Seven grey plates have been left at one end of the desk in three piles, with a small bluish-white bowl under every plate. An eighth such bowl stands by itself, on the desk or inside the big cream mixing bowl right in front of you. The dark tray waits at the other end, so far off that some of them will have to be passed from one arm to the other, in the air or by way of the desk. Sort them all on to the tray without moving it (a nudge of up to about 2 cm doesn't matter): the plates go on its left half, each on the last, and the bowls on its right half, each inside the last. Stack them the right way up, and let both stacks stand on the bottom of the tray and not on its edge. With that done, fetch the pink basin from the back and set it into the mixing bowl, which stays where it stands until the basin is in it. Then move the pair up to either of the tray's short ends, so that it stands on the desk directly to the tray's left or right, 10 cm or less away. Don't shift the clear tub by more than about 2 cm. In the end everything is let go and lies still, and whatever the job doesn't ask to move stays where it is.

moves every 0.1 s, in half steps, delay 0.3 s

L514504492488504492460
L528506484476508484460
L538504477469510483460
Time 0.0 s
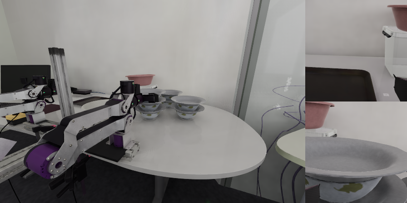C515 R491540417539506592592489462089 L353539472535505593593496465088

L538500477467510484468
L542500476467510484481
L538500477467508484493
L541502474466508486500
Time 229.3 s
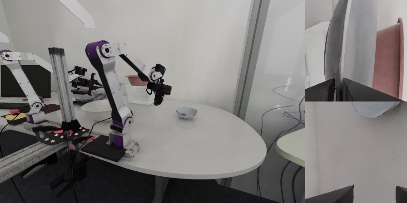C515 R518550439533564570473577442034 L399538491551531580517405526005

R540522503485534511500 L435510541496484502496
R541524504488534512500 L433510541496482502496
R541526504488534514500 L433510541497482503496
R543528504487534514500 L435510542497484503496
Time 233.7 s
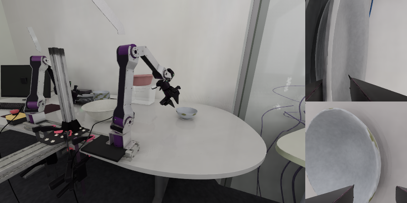C515 R538562440548583528428555458034 L332567534510537592504407537017

R512530508494500511500
R516540508494500511500
R517542510494500507500
R518544512495498504500
R520546516
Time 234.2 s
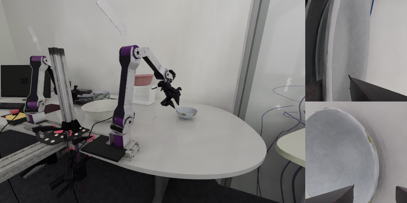C515 R540565440545586526426552458034 L332568534511537592504407537017

R519540514
R515534509
R512524508501500502487
R509518507501500502487
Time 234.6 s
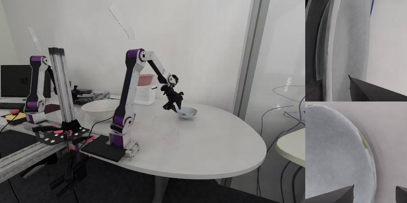C515 R543573442542588523424548456034 L331568534511537592504407537017

R505508507502498499471
R502502506502498499477
R502500504502498499491
R501500502500498500495
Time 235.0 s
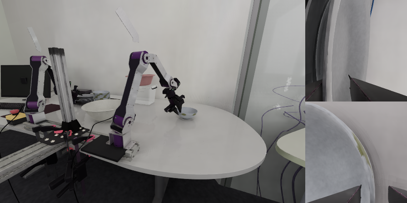C515 R545577443541588523423547456023 L331568534511537592504407537017

R501500502500498500495
R499500503500498500495
R499488503
R501476502
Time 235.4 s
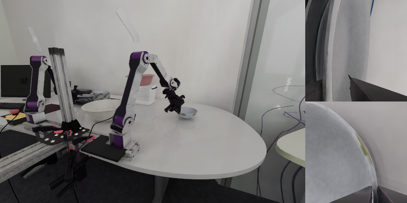C515 R545577443541588523424548456005 L331568534511537592504407537017

R502456504
R504438505
R508424510507500495495
R510418513508500492495
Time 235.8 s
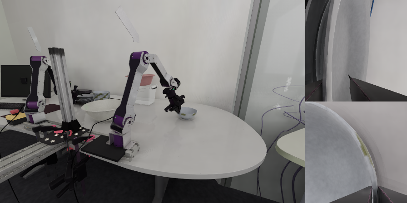C515 R545577443540589523423546455005 L331568534511537592504407537017

R508440510506500493495
R506464510507500495495
R505480507505500496495
R504484505
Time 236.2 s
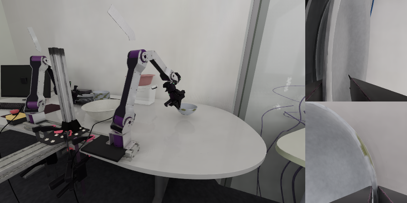C515 R544568443539590522423545455005 L331568534511537592504407537017

R504484505
R504484505
R502486506
R502490506
R502494504
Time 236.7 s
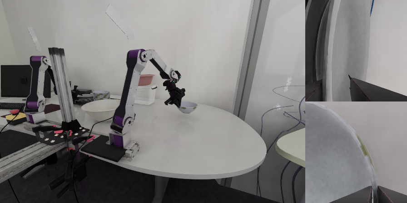C515 R545566443540589522423545455005 L331568534511537592504407537017

R501496502
R503498501
hold
hold
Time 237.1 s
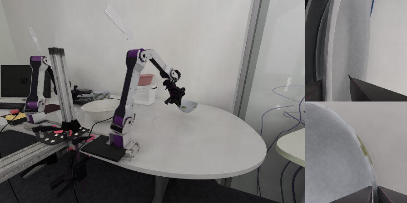C515 R545565443540588523424547455005 L331568534511537592504407537017

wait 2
R482488508500486500495 L497496473
R464478513500470500495 L494492444
R451476516501462502495 L500476433502502499500
R445482514499460503495 L508462436500506500500
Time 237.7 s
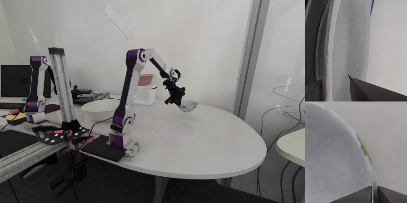C515 R545564444541588524425547455005 L331568533511538592504407537017

R444488511498460501495 L528458449496514502500
R444492511499460503495 L545458457494520502500
R445492513499460503495 L559460464494524502500
R445492514499462503495 L566462466494528502500
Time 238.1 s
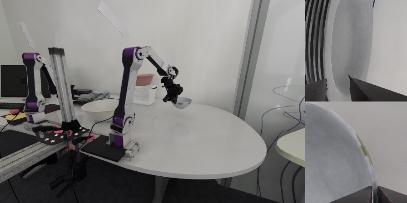C515 R537560447534588534439548437005 L332565522514539591505408539017

R445492513499462503495 L567464469494528502518
R445494513499460503495 L567464474494528502518
R445494513499460503495 L571464477494530502510
R443494513499460503495 L571464477493528505500
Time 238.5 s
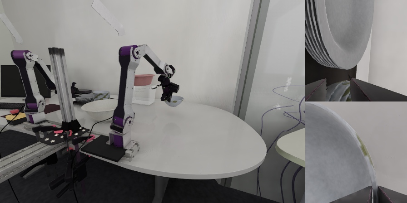C515 R528558450523588542458548423005 L343559514528545585514411543021

R443492513499460503495 L571464477493528505500
R445490514499460503495 L573464478493530505500
R445486514499460503495 L571466479493530505500
R445486514499460503495 L572468476493530505500
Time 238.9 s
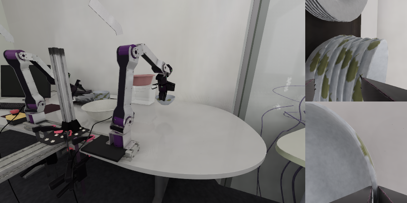C515 R519557452512588546478547415005 L354555509540551576523414545035

R444488517499460503495 L572470476494530507500
R446490516499460503495 L572470476494530507500
R443492515499458503495 L572470474494530507500
R445494513497460503495 L572472474494530507500
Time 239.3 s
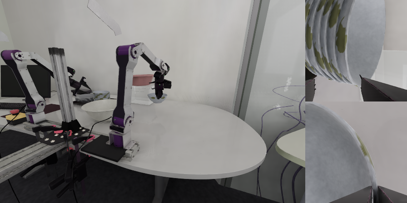C515 R509553456498588547506547412005 L368550504553557562537418544035

R443494513498460505495 L571472472492530508500
R443492515498460505495 L568472471492530508500
R443490515497460503495 L568472471495530509500
R443490515497460503495 L568472471495530509500
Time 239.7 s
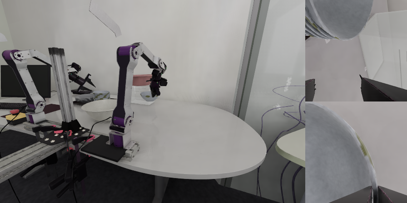C515 R499551459485588545530547417005 L381544499561563548549422539035

R443488513498458505495 L570474471495530509500
R443488513496460506495 L570474471495530509500
R445488513495460504495 L570474471496530510500
R443486515497460503495 L570474471496530510500
